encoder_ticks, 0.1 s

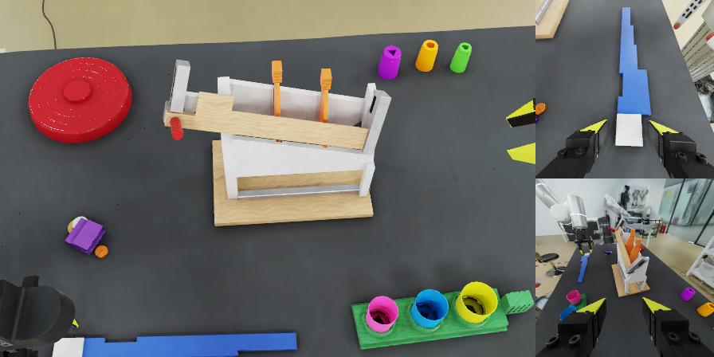R joints -32 -22 42 111 -15 50 -62, 595 -274 226, 19 77 -61, 97 -24 0, 46. L joints -6 -20 34 125 27 58 95, 431 329 25, -1 -32 -95, -100 4 0, 58. Camera 182 68 842, 52 -3 -85, -7 -100 0
1687,1800,2525,3315,1882,2615,1342,46,1979,1824,2432,3470,2351,2713,3128,58

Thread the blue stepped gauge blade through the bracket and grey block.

1687,1800,2525,3315,1882,2615,1342,46,1988,1814,2429,3473,2347,2724,3132,58
